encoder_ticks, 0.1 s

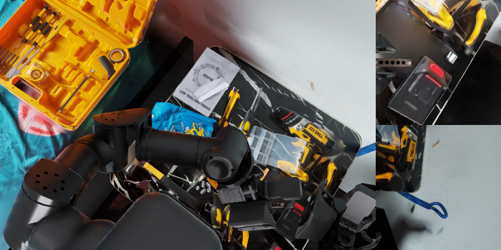R joints 5 -16 -8 -140 -40 79 -17, 463 -230 170, 81 12 -57, 14 -99 -1, 105. L joints -39 15 -65 -98 83 70 45, 359 -102 28, 28 -37 -88, -79 -61 0, 27. Camera 43 -71 1364, 26 19 -95, 59 -81 0
2109,1861,1963,455,1589,2947,1850,105,1600,2213,1312,928,2997,2839,2566,27

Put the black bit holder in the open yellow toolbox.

2109,1861,1963,455,1589,2947,1850,105,1599,2215,1298,935,2982,2828,2551,22
